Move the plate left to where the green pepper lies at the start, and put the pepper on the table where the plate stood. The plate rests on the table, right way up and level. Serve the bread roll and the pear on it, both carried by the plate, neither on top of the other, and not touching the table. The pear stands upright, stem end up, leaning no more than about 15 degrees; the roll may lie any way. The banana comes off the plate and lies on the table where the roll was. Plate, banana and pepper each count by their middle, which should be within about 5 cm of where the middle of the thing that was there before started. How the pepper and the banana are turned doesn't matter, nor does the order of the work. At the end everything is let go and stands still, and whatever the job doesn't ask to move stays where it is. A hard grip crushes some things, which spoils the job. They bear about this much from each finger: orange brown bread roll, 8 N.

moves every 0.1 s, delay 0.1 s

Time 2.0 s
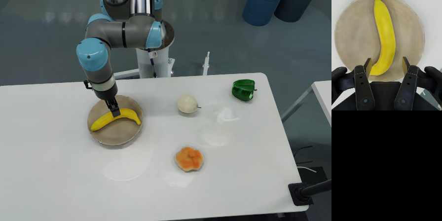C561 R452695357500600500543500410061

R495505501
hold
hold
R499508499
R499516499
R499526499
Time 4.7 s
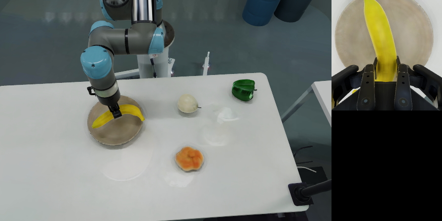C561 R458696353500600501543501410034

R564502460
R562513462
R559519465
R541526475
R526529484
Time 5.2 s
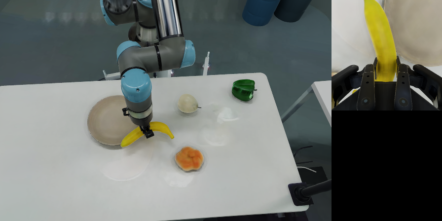C561 R485700336500600501544501410034

R509525494
R504519498
R501509500500500500526
R501505501500500500526
R501501500500500500526
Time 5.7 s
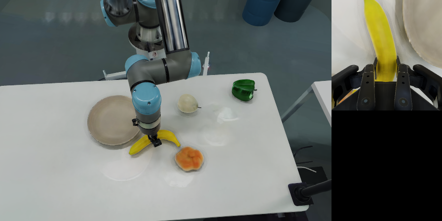C561 R489709333500600501543501410042

R501501500500500500518
R501500500500500500505
hold
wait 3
R500490500
R500480500
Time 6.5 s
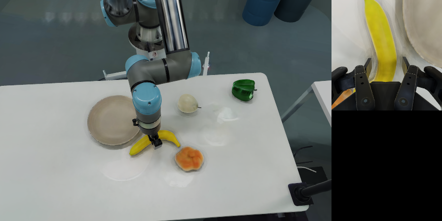C561 R489708334500600501543501410060

R506467496498505500500
R512462492496509500500
R526467485492520500529
R535476480489526500529
R544488476487533500528
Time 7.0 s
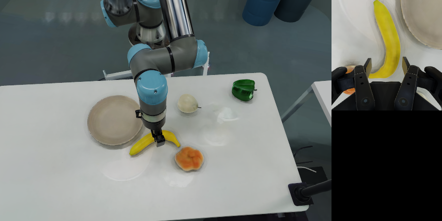C561 R495696330499600495529495404067

R544493476487533500515
R545498476488534500500
R545499475488533500500
R541503477489530500500
R537506479489527500500
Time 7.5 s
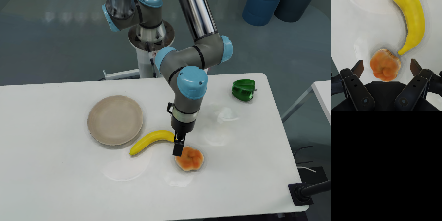C561 R517693318490597476473474407088

R525511486492519500500
R517513490495513500500
R506510496498505500500
R503505498
hold
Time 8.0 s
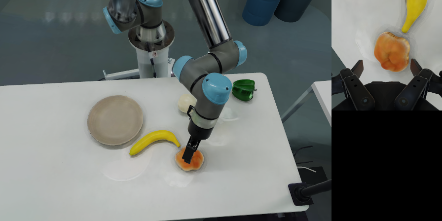C561 R524697314485594471456467416088

hold
hold
R500510501
R500520501
R500529501
R499529500
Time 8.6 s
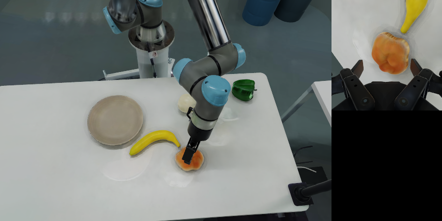C561 R524702314485594471457467416088

R498520497502500500500
R496511493504500499500
R496505494509500496500
R497506497512500493500
R499506500515500492500
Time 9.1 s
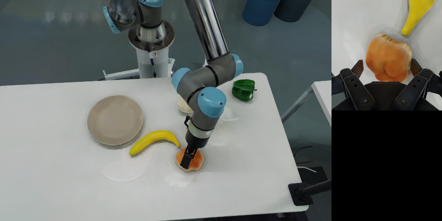C561 R523709313488597477456474414088

R500507499515500492500
R500506500514500493500
R499506500513501494500
R499503500508501496493
R499501499503500498493
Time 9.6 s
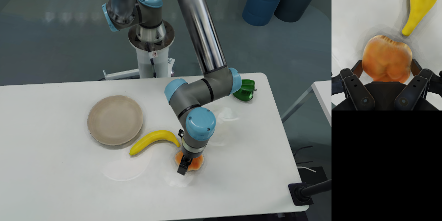C561 R524711313499600499454498411088

R499499500500500500493
R499498500
R499490500
R500483499
R498471500
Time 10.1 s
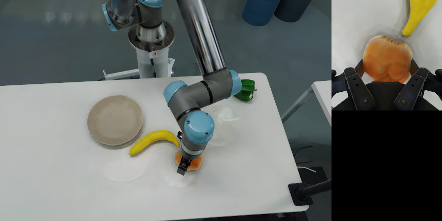C561 R523710313499600501454500411081

R496465501
R486467507
R478473511
R476485512
R480491510
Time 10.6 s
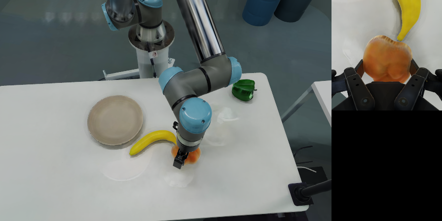C561 R517697316499600500454500411081

R489497505
R494497502
hold
hold
R491499504
R484498509
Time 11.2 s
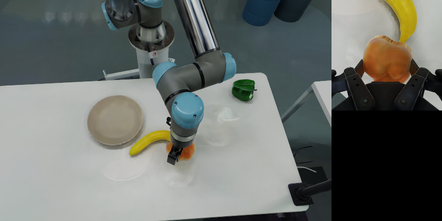C561 R514697318499600500454500411081

R468498518500499500500
R458498524500498500500
R446498531
R441497534500498500500
R438497535500498500500
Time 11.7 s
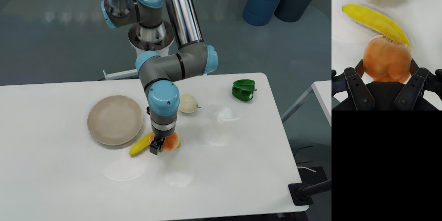C561 R498696327499600501456500410081

R438498535500497500500
R439502535
R440506535500498500500
R451515528
R462521521500498500500
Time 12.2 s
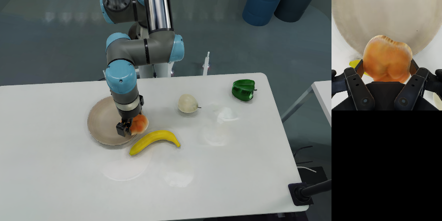C561 R470697343499600501459500409081

R481527511
R491529506
R499524501
R500518501
R500509501500500500507
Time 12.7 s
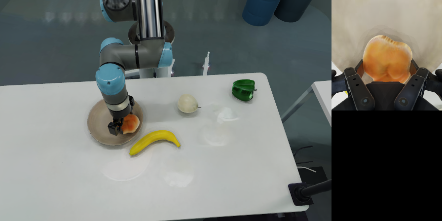C561 R463708347499600500460500408081

R500505501500500500507
R500501500500500500507
hold
hold
hold
